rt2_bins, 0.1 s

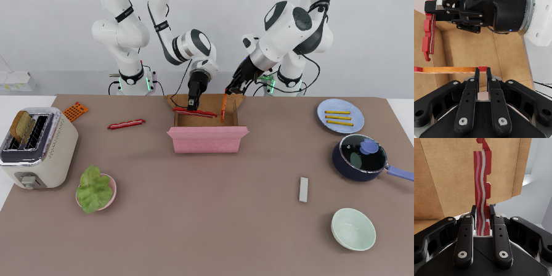R 427 -82 196, 98 -18 -4, 4 -3 100, 22. L 358 59 230, -11 -48 -87, -99 17 3, 13. Camera 1052 -32 900, -58 1 -81, 0 100 2

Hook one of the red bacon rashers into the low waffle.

0 128 128 128 128 128 129 255 128 128 128 128 128 128 254
